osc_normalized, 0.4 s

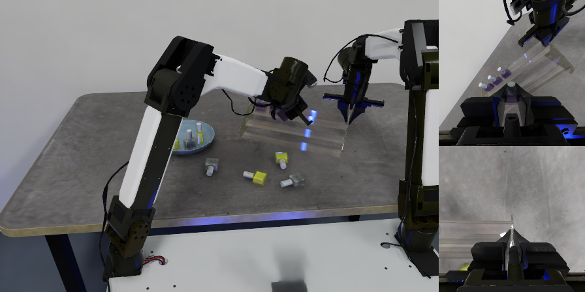R 417 -314 79, 17 -8 -98, -46 -89 0, 4. L 398 -127 149, 73 -41 -54, -67 -53 -51, 15. Camera -478 156 581, 84 -7 -53, -9 -100 -1

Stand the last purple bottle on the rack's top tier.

[0.000, 0.000, 0.000, 0.000, 0.000, 0.000, 1.00, 0.191, -0.176, 0.068, -0.416, 0.025, 0.197, 1.00]
